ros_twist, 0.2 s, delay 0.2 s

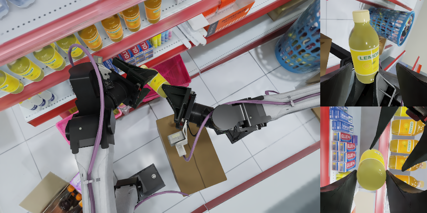R 209 13 678, 75 64 -17, 19 5 98, 44. L 258 44 704, 37 -74 -56, 22 -51 83, 68. Camera 78 109 1229, 18 -11 -98, -50 -87 0

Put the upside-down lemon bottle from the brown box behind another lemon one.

right_twist: {linear: {x: 0.003, y: -0.006, z: 0.002}, angular: {x: -0.01, y: -0.03, z: -0.04}}
right_gripper: {position: 0.000}
left_twist: {linear: {x: 0.000, y: -0.022, z: -0.018}, angular: {x: -0.01, y: -0.01, z: 0.00}}
left_gripper: {position: 0.069}
